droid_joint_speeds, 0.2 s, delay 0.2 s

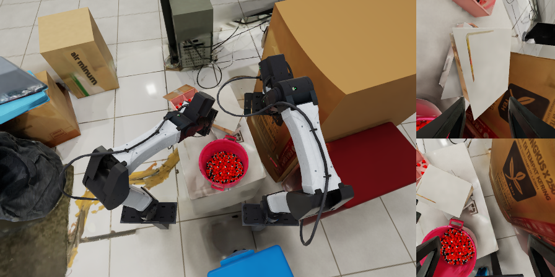R joints 15 77 99 -84 8 15, 276 -178 304, 48 -1 -88, -2 -100 0, 98. L joints -39 82 62 -27 -8 -96, 325 -3 172, 61 -32 -73, 62 -37 69, 49. Camera -165 -15 914, 47 2 -88, 2 -100 -2

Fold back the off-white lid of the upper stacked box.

[0.00, 0.00, 0.00, 0.00, 0.00, 0.00, 0.00, -0.04, 0.05, 0.00, 0.05, -0.02, -0.10, 0.51]
